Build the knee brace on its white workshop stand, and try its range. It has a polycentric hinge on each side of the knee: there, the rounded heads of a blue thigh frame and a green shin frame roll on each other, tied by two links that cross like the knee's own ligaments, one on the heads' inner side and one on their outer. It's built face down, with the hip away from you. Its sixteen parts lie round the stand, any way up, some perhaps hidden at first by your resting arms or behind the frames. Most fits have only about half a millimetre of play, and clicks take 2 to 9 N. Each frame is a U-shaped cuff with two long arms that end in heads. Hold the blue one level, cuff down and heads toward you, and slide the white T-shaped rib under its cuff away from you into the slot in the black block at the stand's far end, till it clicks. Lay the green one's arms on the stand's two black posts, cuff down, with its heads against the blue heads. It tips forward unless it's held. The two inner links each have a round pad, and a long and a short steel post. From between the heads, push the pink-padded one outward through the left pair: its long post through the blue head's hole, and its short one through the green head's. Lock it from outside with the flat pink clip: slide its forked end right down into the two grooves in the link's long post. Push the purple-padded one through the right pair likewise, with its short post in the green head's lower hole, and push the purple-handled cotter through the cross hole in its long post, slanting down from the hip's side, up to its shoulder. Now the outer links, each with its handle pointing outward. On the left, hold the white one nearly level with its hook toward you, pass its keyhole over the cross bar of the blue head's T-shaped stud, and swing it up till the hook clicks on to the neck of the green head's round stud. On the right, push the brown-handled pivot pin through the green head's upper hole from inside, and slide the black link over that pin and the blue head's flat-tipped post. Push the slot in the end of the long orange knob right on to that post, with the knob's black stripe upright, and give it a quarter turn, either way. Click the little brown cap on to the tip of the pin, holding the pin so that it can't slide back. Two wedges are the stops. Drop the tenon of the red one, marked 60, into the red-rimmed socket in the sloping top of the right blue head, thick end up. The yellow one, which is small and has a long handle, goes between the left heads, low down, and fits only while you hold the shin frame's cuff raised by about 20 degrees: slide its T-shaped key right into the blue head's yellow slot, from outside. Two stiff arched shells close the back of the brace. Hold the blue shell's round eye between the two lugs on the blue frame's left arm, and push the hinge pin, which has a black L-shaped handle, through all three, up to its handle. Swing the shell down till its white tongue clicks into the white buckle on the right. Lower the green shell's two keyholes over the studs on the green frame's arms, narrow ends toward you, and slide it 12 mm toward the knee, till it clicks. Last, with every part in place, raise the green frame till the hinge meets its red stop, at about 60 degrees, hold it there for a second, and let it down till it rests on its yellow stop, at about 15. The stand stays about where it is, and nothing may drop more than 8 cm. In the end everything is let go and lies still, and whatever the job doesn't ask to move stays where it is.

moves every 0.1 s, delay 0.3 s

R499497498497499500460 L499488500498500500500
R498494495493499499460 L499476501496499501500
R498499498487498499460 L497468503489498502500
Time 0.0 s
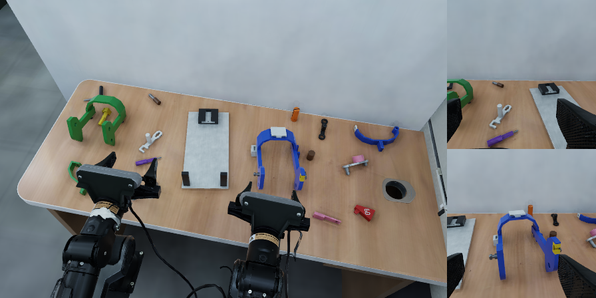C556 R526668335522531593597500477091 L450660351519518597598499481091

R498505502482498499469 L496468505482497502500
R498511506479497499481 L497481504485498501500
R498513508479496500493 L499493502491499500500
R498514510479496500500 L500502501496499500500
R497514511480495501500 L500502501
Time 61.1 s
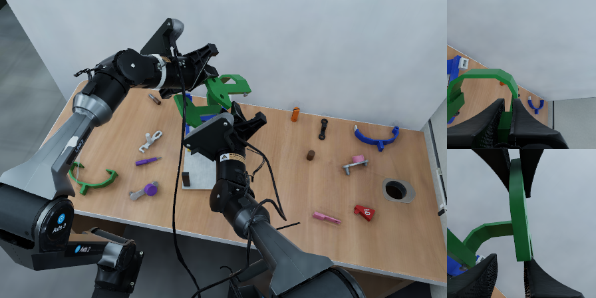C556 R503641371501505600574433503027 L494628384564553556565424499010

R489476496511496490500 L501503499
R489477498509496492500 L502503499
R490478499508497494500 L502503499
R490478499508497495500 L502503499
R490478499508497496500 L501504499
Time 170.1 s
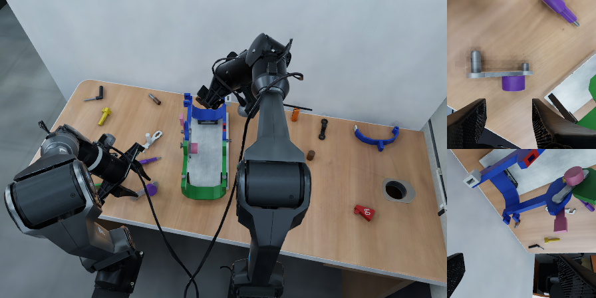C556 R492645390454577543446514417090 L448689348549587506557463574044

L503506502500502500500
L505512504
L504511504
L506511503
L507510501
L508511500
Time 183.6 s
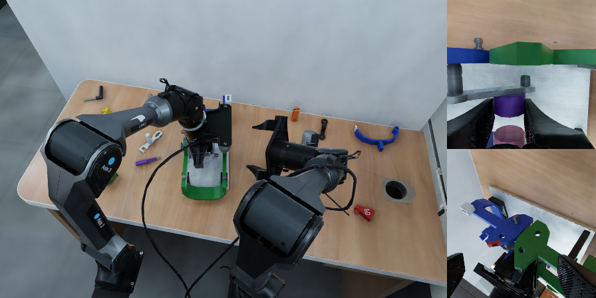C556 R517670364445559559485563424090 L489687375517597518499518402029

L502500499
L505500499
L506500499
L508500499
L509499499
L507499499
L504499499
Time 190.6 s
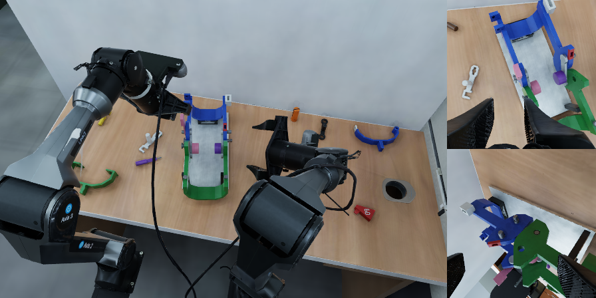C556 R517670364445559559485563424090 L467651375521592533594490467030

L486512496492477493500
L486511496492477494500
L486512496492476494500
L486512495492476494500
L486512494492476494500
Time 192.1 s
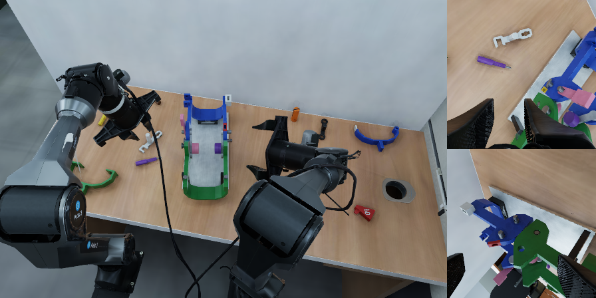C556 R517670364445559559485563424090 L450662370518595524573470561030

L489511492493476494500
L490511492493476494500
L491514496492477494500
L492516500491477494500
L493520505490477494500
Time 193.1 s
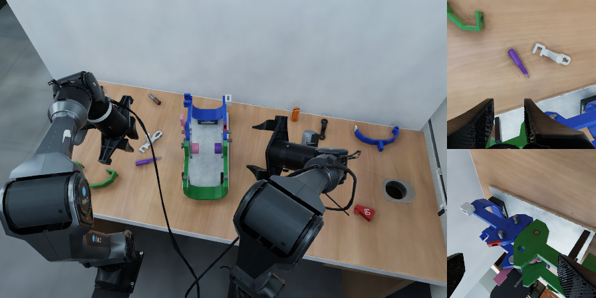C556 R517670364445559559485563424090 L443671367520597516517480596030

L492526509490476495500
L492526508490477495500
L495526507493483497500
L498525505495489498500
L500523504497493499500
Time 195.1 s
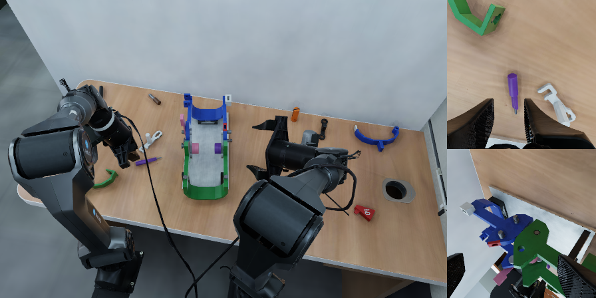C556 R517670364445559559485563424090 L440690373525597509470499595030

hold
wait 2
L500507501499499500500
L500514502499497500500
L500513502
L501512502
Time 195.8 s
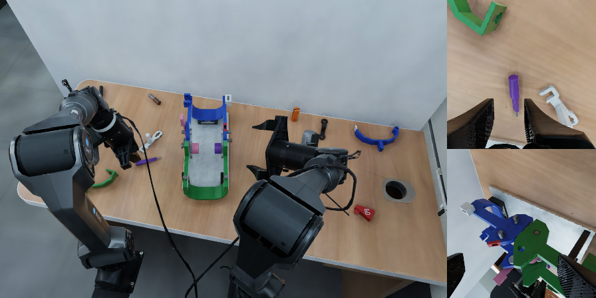C556 R517670364445559559485563424090 L440692373525597508469500595030

L502511502
L503512502
L503508502
L502506502
L502506501
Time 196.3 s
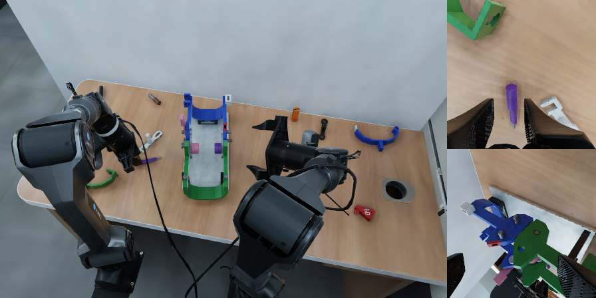C556 R517670364445559559485563424090 L441698373524597507466501594030

L503508501
L503508501
L503508502
L502504501
L501502501
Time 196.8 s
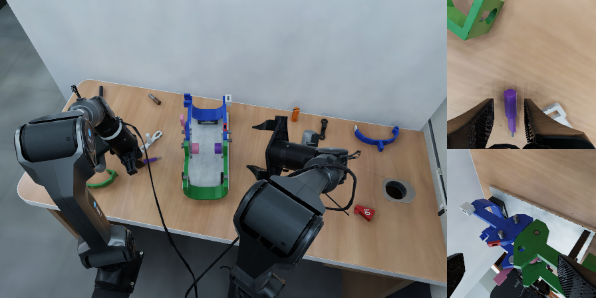C556 R517670364445559559485563424090 L441700373524597507466501594030

hold
hold
L500500500501501500470
L501500500501501500470
L500499500501500500484
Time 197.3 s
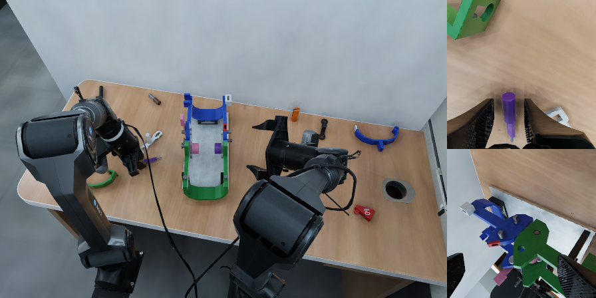C556 R517670364445559559485563424090 L442702374524597507466501594030

L500499500501500500490
L500499500500500500490
L500499500500500500490
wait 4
R488487503500504505500 L501484504501502500490
R477474506500509511500 L503469507503505500490
R469470507500512516500 L508464517507512500490
R466473506499512520500 L511467523509517500490
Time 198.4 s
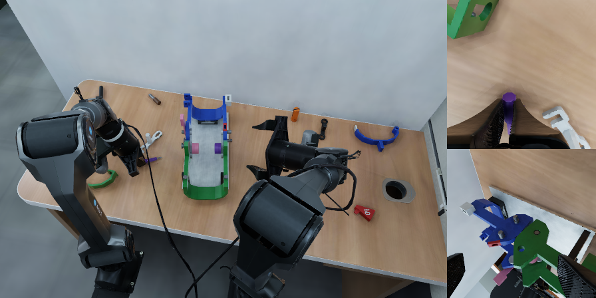C556 R517670364445559559485563424090 L442702374524597508467501594011

R468487504499512520500 L514471527511520500490
R471499503498512520500 L516472528512522500490
R475514499496514519500 L518472527512522500490
R479524497495515517500 L520472526512522500490
R488519497496510511500 L520474523511521500490
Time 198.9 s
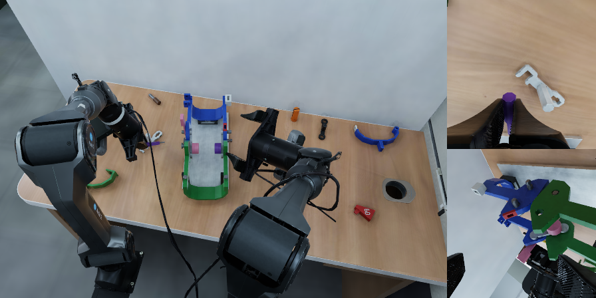C556 R506661366443547568460556428090 L445690382526595515483489598011

R495509499499505505500 L520475521511521500490
R498501501 L518478518509519500490
R498501501 L517480516508517500490
R498502500 L517482514508515500490
R498502500 L517482514508515501490
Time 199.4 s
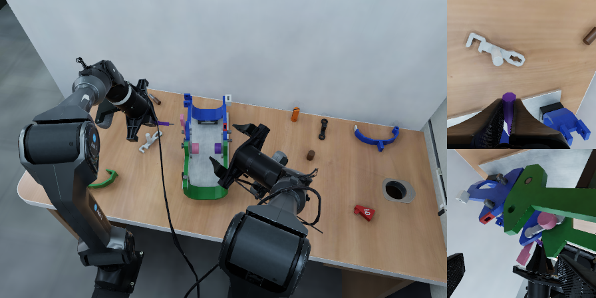C556 R500667365446540574441544433090 L453678393531592524514470595011

R498502500 L517481513508515501490
R499502500 L516480513508515501490
L517480512508515500490
L517481511508515500490
L518481510508515501490
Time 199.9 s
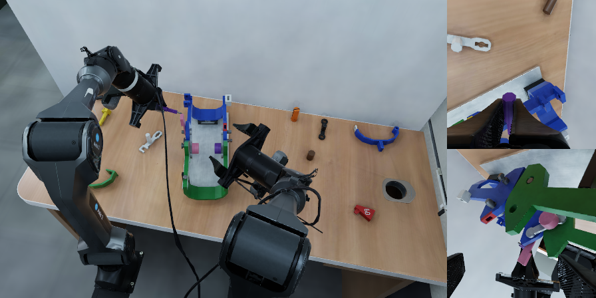C556 R500667366446540574441544433090 L459671398535589528531461587011

L517480510509515501490
L519478510509516501490
L520476510510517501490
L523474510512519501490
L525472509513520502490
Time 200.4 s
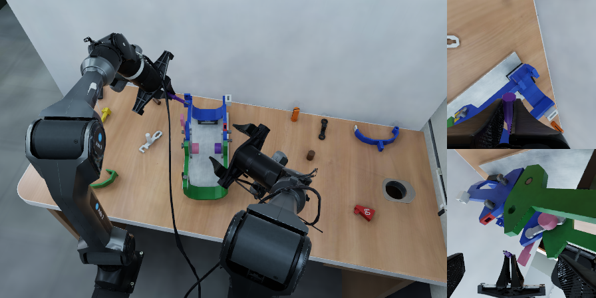C556 R500667366446540574441544433090 L465663402539586532547452574011

L526470508514521502490
L526469507514521502490
L526469505514521502490
L526470504514521502490
L526470502514520502490
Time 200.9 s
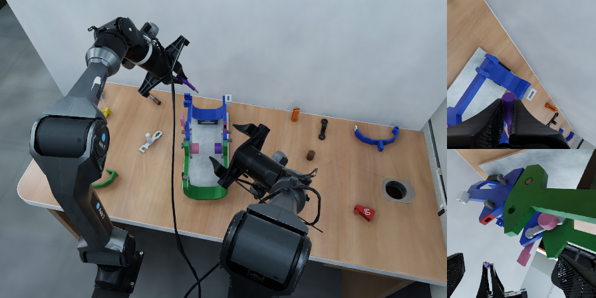C556 R500667366446540574441544433090 L474652406546581536564442550011

L526471501514520502490
L527487500513521502490
L528502498512522502490
L529519497511523502490
L529528498511523502490
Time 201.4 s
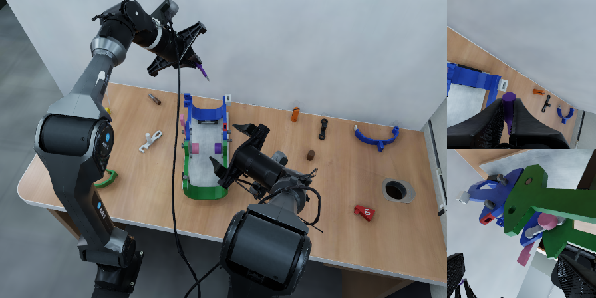C556 R500667366446540574441544433090 L484640407554575538575437518011

L528533498511522502490
L528535497512522502490
L524531497511519501490
L521527497511516501490
L516522498509513500490
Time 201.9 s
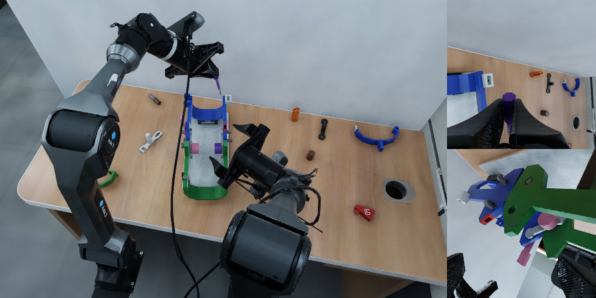C556 R500667366446540574441544433090 L495649404562573529578439484011

L513519498508511500490
L511517498507509500490
L510515498506507501490
L507511500504505500490
L505508499503502500490
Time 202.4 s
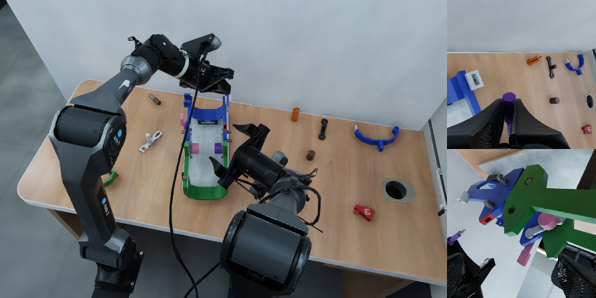C556 R500667366446540574441544433090 L502659402567570523573443461011

L502506498
L502505498
L502502498
L502500498
L501499497
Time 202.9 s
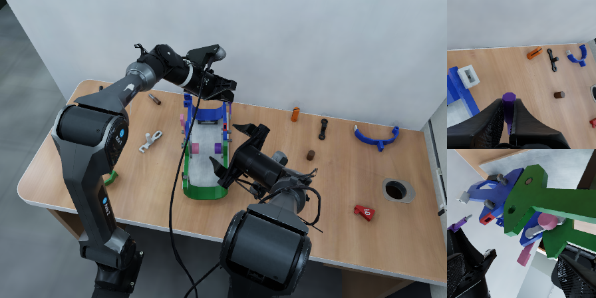C556 R500667366446540574441544433090 L504665400568570522571445456011

L501498497
L501496499
L502495501
L502494502
L502493502
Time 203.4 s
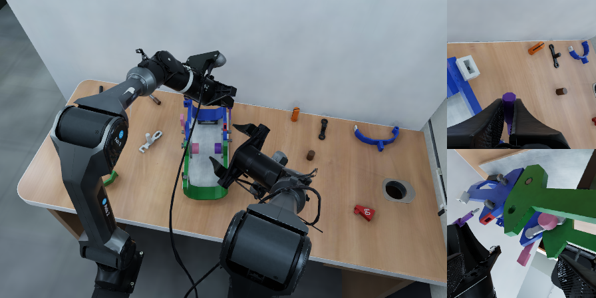C556 R500667366446540574441544433090 L504667398567571521571445456011

L501493502
L501494502
L501495501
L501496501
L501498501
hold
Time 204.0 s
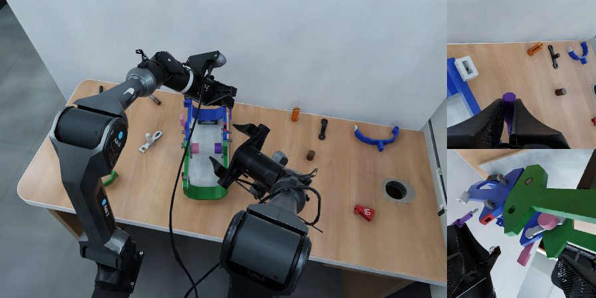C556 R500667366446540574441544433090 L504667398568570522571446455011

hold
L497501500
L495502499
L493504499500500501490
L492506497
L493507496
L493506497
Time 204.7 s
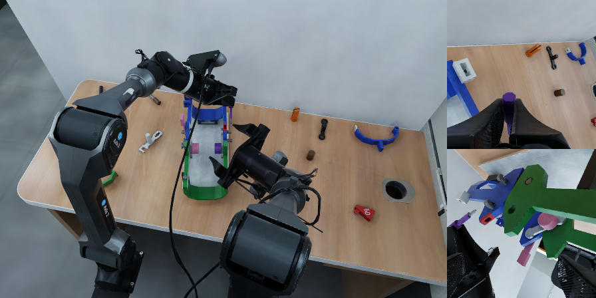C556 R500667366446540574441544433090 L505666397568569523570446454011

L495504499
L495502501
L496502501
L496502501
L496502501
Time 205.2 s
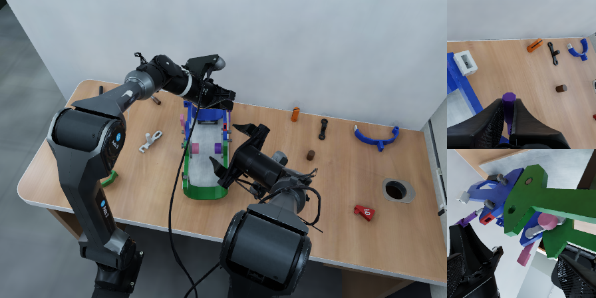C556 R500667366446540574441544433090 L504668396568570522570446454011

L497501501
L498501501
hold
hold
hold
L501501498501500501490
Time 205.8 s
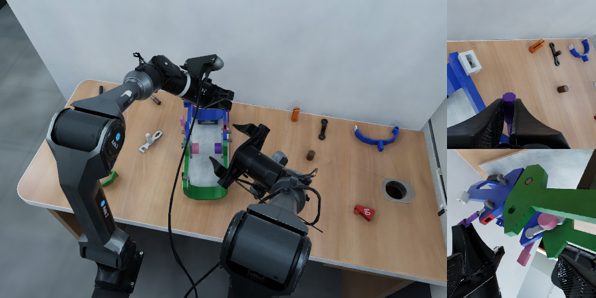C556 R500667366446540574441544433090 L503668396568570523571446454011

L501502497
L501502496
L501503496
L501504496
L501504495
L501503496
L501502497
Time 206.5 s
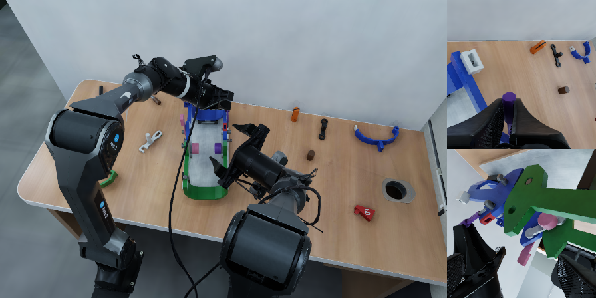C556 R500667366446540574441544433090 L502668396567570524572447455011

L501502497
L501502497
L501502497
L501502498
hold
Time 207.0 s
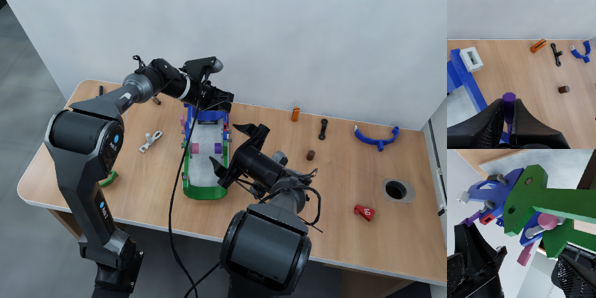C556 R500667366446540574441544433090 L502669395567570524572447455011

hold
hold
hold
hold
L500502498
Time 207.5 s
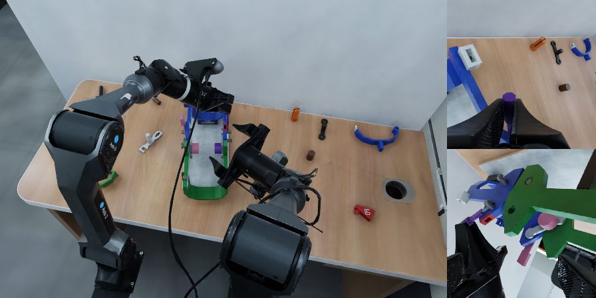C556 R500667366446540574441544433090 L503669395567570524572447454011

L500504496
L500504496
L500503498
hold
hold
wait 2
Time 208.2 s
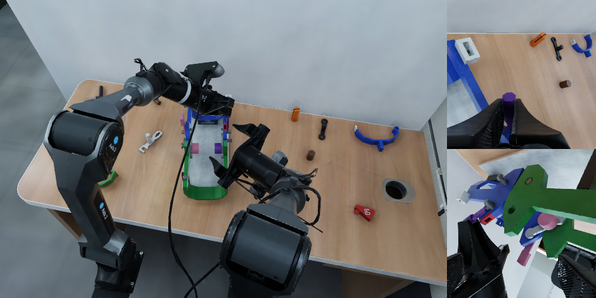C556 R500667366446540574441544433090 L503671393567571523571448454011

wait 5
L499501499
L499503496
L499504495
L500504496
L500503497
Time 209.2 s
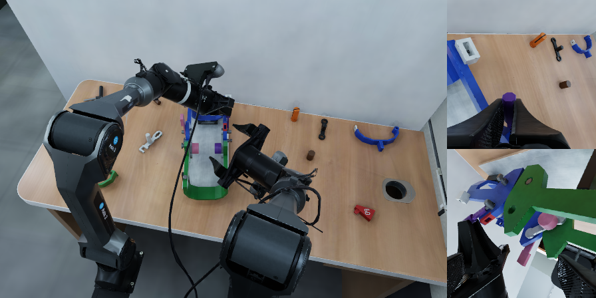C556 R500667366446540574441544433090 L503671393567570524571447454011

L500503497
L500503497
L500503497
L500503497
L500503497
L500502498
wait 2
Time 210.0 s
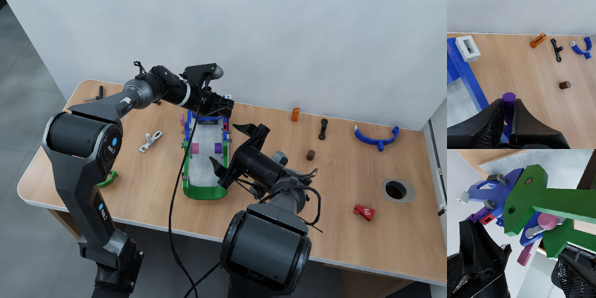C556 R500667366446540574441544433090 L503671393567570524572447455011

hold
L500501498
L500502497
L500502498
L500502498
L500502498
L500502498
L500502498
L500502498
L500502498
L500502498
L500502498
L500502498
L500502499
L500502499
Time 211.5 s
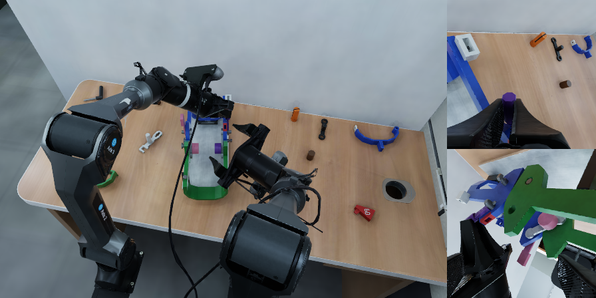C556 R500667366446540574441544433090 L503671392567570525572447454011

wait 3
L499500502500500500514
L498498504500500500510
L498498504500500500507
L500495505
L501493505
L501493506
L501493506
L501493506
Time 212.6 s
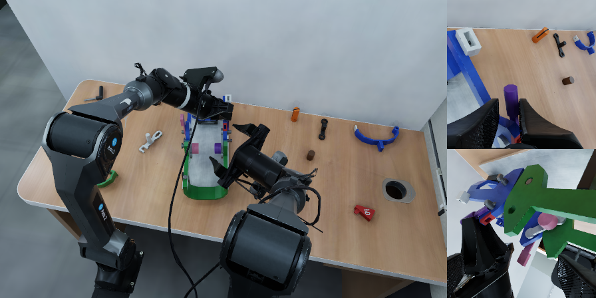C556 R500667366446540574441544433090 L502673391566571523572448453021

L501493505
L501494504
L500496503
L500498502
hold
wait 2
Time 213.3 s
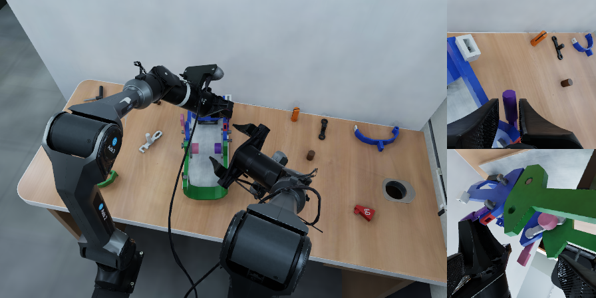C556 R500667366446540574441544433090 L502671392567570524571448453021

hold
L496493498500500500509
L491485496500500500509
L484480502504496501505
L479476509508493501500
L476476515511490501500
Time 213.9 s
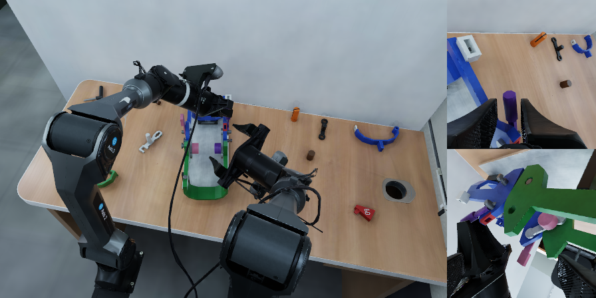C556 R500667366446540574441544433090 L502671392567570523571447455028

L474478517512488502500
L469476521515484502500
L464473522516482502500
L459470522517480502500
L457468521518479502500
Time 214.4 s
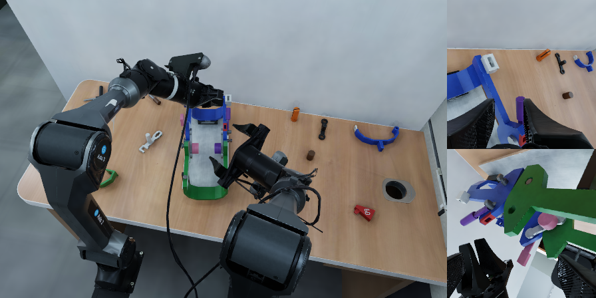C556 R500667366446540574441544433090 L493662397564567539577451458028

L456466518518479502500
L455465516518479502500
L453464512517479502500
L452464509517479502500
L451463505517479502500
